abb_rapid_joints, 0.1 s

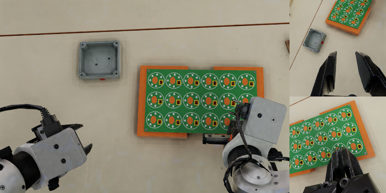R joints -26 -35 22 -30 97 47 -80, 286 -112 55, 67 -1 -74, -3 -100 -1, 1. L joints -48 106 -55 -41 -60 19 -12, 250 136 122, 50 -50 -71, -85 -42 -31, 30. Camera 163 -12 690, 26 9 -96, 1 -100 -8
T_ROB_R: MoveAbsJ [-26.0,-35.1,22.2,-29.7,96.9,47.4,-79.7], vmax, fine, tool0;
T_ROB_R: g_MoveTo 1.3;
T_ROB_L: MoveAbsJ [-47.7,106.4,-55.0,-41.3,-60.2,18.8,-12.5], vmax, fine, tool0;
T_ROB_L: g_MoveTo 30.1;

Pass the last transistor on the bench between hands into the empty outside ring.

T_ROB_R: g_MoveTo 0.0;
T_ROB_L: MoveAbsJ [-47.4,107.0,-55.8,-39.2,-72.6,19.8,-11.5], vmax, fine, tool0;
T_ROB_L: g_MoveTo 30.2;
